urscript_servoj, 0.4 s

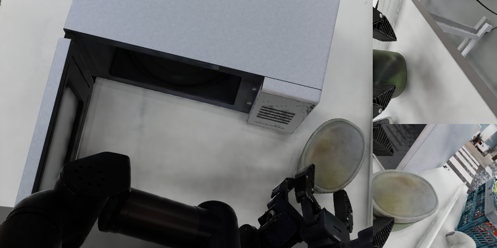R joints -15 -48 95 -101 -73 -71 -47, 330 -227 110, 88 -8 -46, -36 -75 -56, 93. L joints 131 176 66 -82 -102 -2 -49, 292 -209 47, 52 -50 -69, 69 72 -1, 70. Camera 141 35 1174, 25 2 -97, 9 -100 0
servoj([-0.2619, -0.8334, 1.6656, -1.7541, -1.2667, -1.2399, -0.8197]) # right
rq_move(16) # right
servoj([2.2829, 3.0696, 1.1575, -1.4290, -1.7752, -0.0408, -0.8501]) # left
rq_move(74) # left

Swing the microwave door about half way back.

servoj([-0.2611, -0.8328, 1.6669, -1.7453, -1.2799, -1.2407, -0.8107]) # right
rq_move(18) # right
servoj([2.2864, 3.0711, 1.1576, -1.4165, -1.7770, -0.0372, -0.8462]) # left
rq_move(76) # left
